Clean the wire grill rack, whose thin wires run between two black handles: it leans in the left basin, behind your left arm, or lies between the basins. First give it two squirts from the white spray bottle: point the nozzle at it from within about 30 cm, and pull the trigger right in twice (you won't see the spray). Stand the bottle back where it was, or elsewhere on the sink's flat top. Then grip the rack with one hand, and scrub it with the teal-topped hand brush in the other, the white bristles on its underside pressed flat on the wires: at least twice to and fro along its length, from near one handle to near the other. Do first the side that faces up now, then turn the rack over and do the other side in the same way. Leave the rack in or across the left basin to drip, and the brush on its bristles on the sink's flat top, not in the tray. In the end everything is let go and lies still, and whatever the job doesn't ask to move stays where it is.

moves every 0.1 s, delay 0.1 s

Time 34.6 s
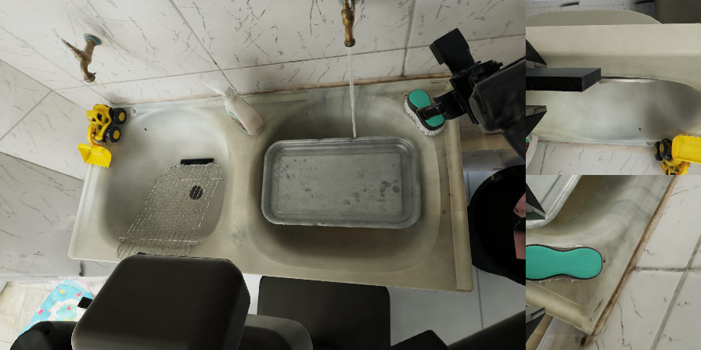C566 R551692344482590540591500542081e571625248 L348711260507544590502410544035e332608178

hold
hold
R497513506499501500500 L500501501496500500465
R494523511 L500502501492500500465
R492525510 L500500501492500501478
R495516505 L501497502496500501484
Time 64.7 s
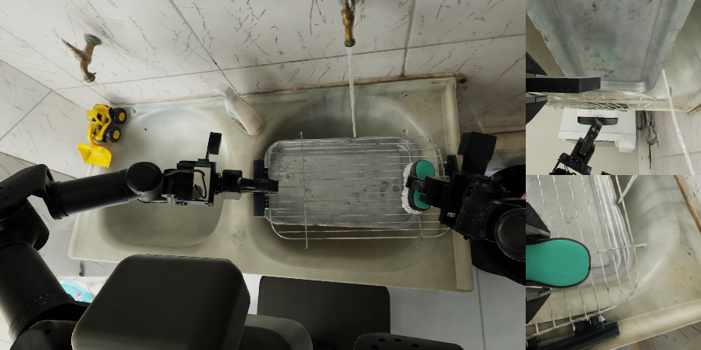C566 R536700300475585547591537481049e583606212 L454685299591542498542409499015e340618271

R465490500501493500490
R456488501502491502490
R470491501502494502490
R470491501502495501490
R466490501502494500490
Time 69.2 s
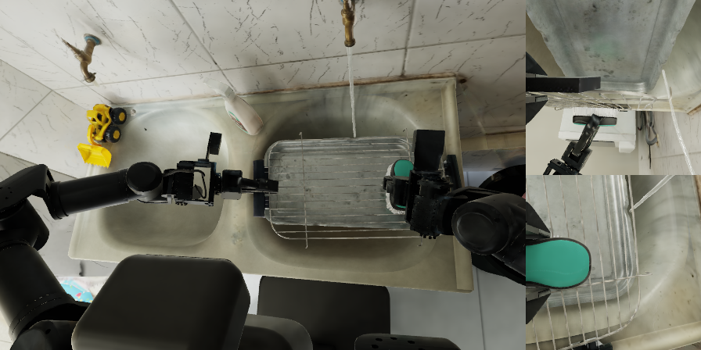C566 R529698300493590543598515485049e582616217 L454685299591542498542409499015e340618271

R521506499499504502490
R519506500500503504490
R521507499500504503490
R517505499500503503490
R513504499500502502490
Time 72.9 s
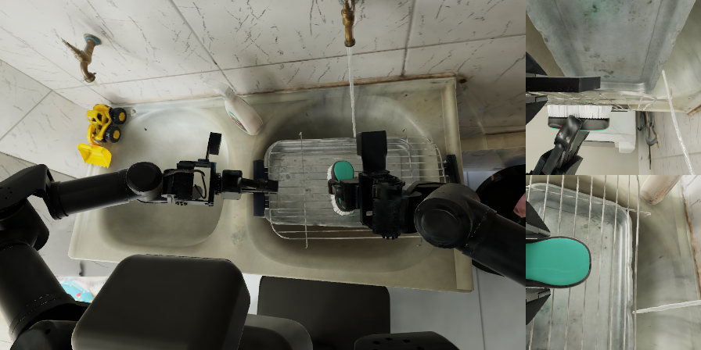C566 R492689300463582543593536511050e577632225 L454686299591542498542409499015e340618271

R471490500502495502490
R467489501502494500490
R460486500502492501490
R471489501502494502490
R473491502503495498490
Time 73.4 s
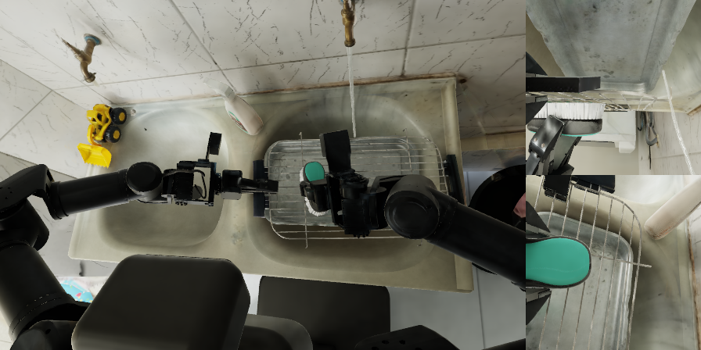C566 R477685299458581541591536521050e570642234 L454686299591542498542409499015e340618271

R469491502504495493490
R465490500504494494490
R493497500501499499490
R521504500498503502490
R538509501498507501490
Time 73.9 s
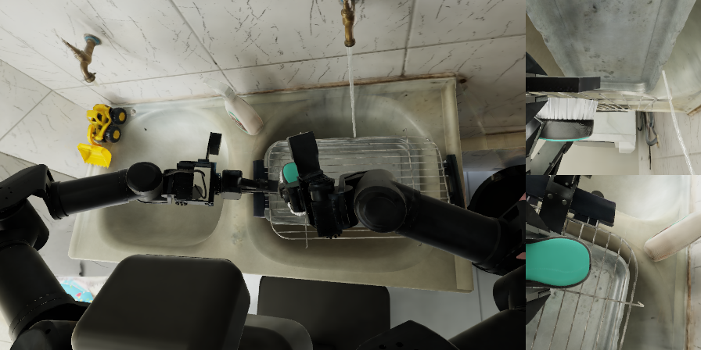C566 R468682299461582542592530526049e563647241 L454686299591542498542409499015e340618271

R527507501499505500490e514493480
R526507500499505500490e512493481
R531509500498506500490
R539511500498507499490
R526507500499505499490
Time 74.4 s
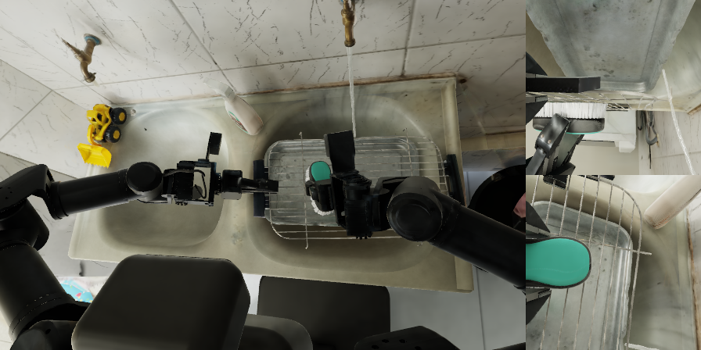C566 R483686300464582543593533516049e571640230 L454685299591542498542409499015e340618271

R527508499499505499490
R531509499499506500490
R540512500498507498490
R526508500498505499490
R527508500499505497490
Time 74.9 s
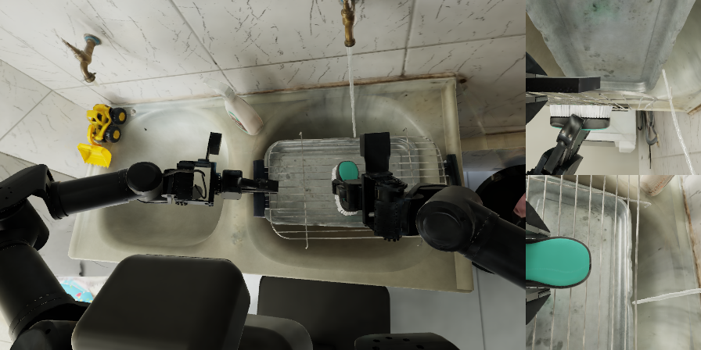C566 R498691300468584545594533506049e578630222 L454685299591542498542409499015e340618271

R531509499499506495490
R538512499498507493490
R524508500498504496490
R525507500498505494490
R532507499497506490490
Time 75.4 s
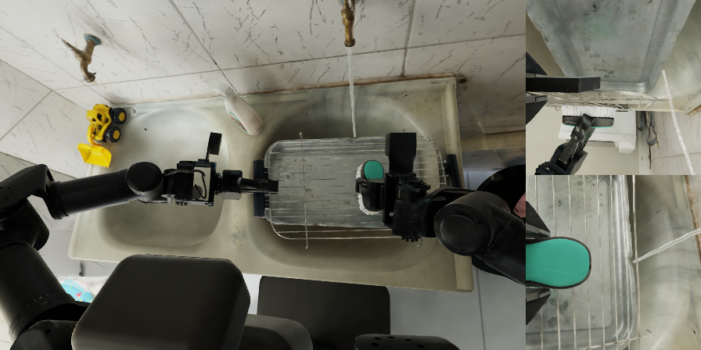C566 R511694300478587545597526497050e580623219 L454686299591542498542409499015e340618271

R539509500497507488490
R537509500498507493490
R537510500498507498490
R539510499498507499490
R527507500498505499490
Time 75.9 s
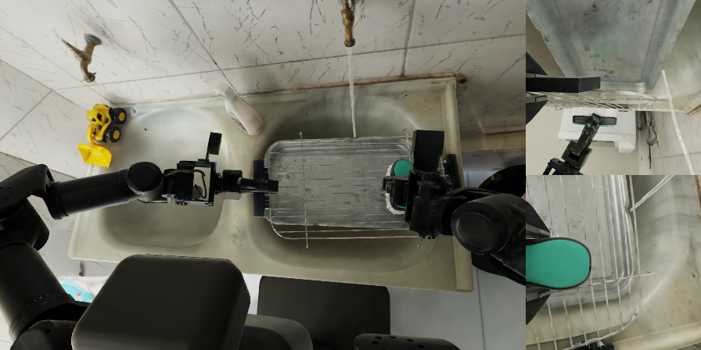C566 R528699300493590543598515485049e582618216 L454685299591542498542409499015e340618271

R525508499499505503490
R528509500501505507490
R535511498500506506490
R529509497499505505490
R516505498499503502490
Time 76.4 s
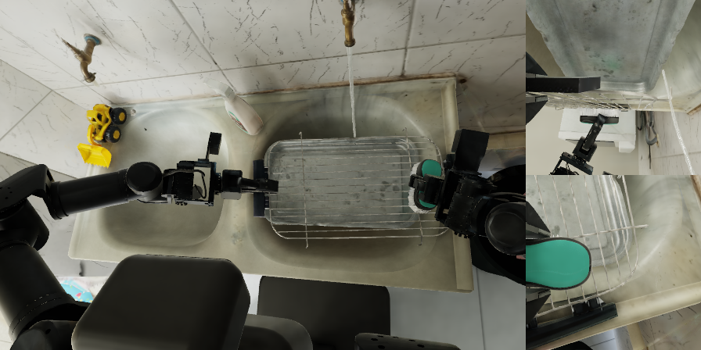C566 R542703300488589544594524476050e583608214 L454685299591542498542409499015e340618271

R510485499
R509467499501500501490
R509472504
R505486506e499485502
R499495504e499494503
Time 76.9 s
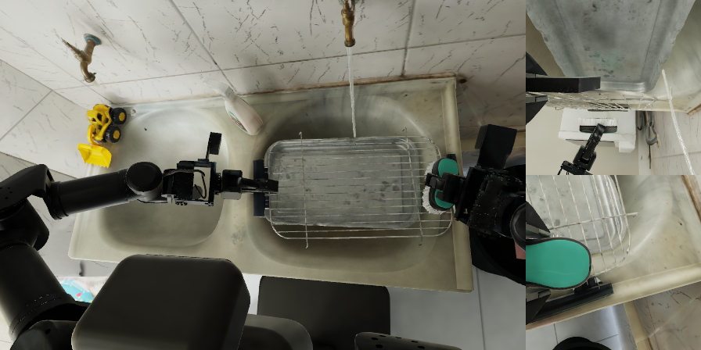C566 R547697299488590543593525474049e583599212 L454685299591542498542409499015e340618271

R499498502
R499498502
R499497503
R499497502
R499498502
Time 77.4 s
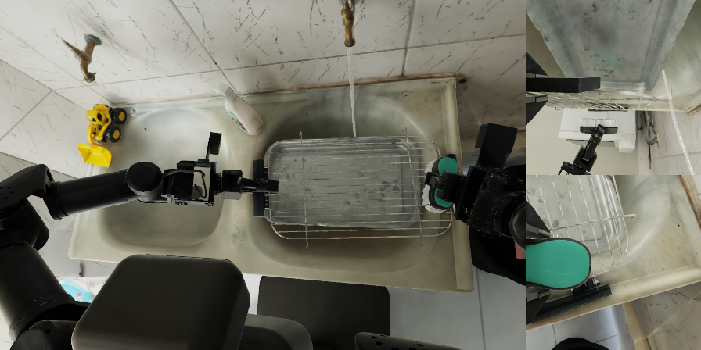C566 R547697299488589543593525474049e583598213 L454685299591542498542409499015e340618271

R500498502
hold
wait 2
R513493499499499497490
R526485497499498493490
R533485498499498492490 L500485501503502501490
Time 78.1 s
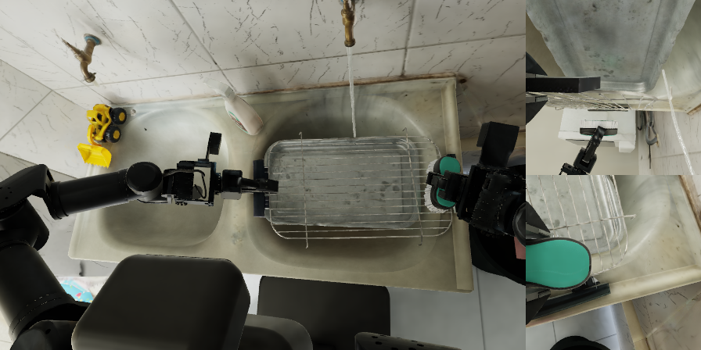C566 R550695299489590543594523475049e583596213 L454685299591542498542409499015e339617271

R531489498499497493490 L500470501505503502490
R529492498499498493490 L500462503506503502490
R530494498500498493490 L500460506507504501490
R530496498500498494490 L501458507508505501490
R531498496498498494490 L501459508508504502490
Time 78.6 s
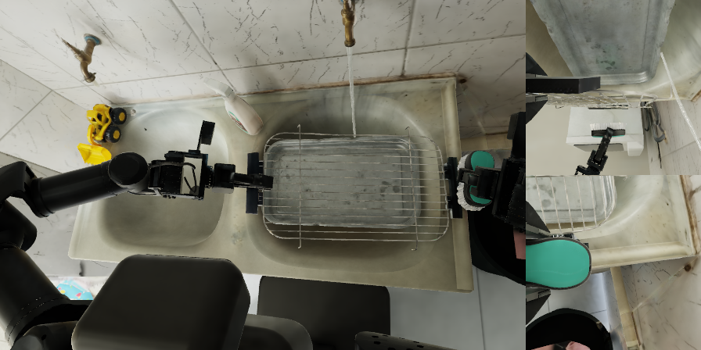C566 R564690298498591542597512480049e581587212 L454672299588547495546412489014e337611269

R530500496498498493490 L501459508509504502490
R530502496499498493490 L501459508510505502490
R529504495499498494490 L501459509510506503490
R518504496499499496490 L501459510510506503490
R506503497 L501458511511506503490
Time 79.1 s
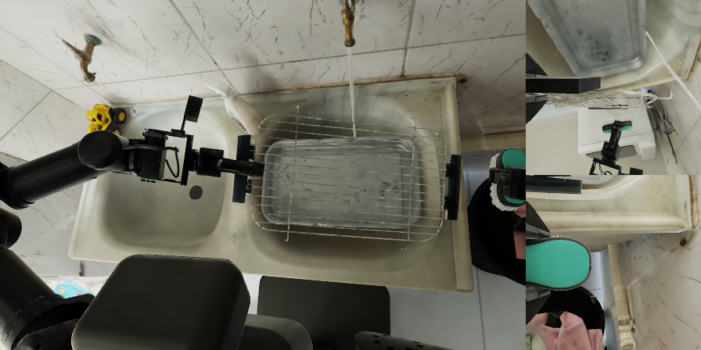C566 R578690297506591541599501484049e581585212 L454654301584554494550418471014e337602270

R501502498 L501462511510505503490
R501502498 L502462511511506503490
R501501498 L501461511512507504490
R500501498 L501467510510506502490
L502466509511506502490
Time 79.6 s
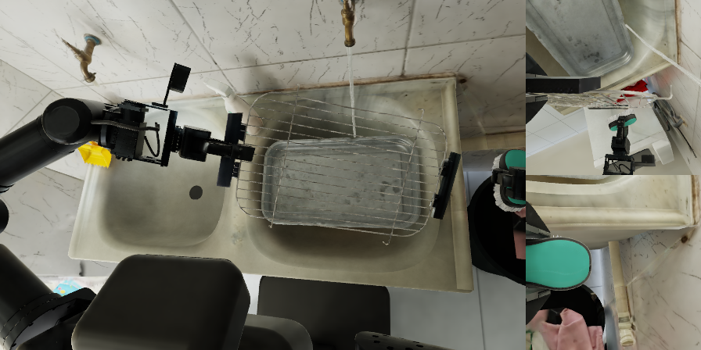C566 R579690297506591541599500484049e581585212 L454637305579562494551430451014e341592272

L501464509513507505490e512471502
L502471507510505503490e509477501
L501473507510505502490
L499472505512507504490
L502475504523519501490
